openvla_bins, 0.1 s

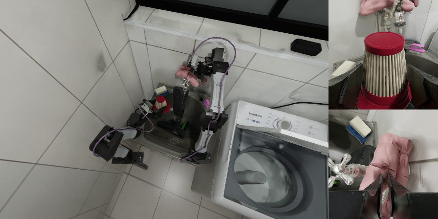R 173 -226 848, -65 -19 73, 34 -94 6, 9. L -25 -40 886, 69 -71 10, 70 63 -35, 73. Camera 970, -2 -46 -89

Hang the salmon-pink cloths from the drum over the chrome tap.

128 128 128 128 128 128 7 128 132 128 128 129 129 118
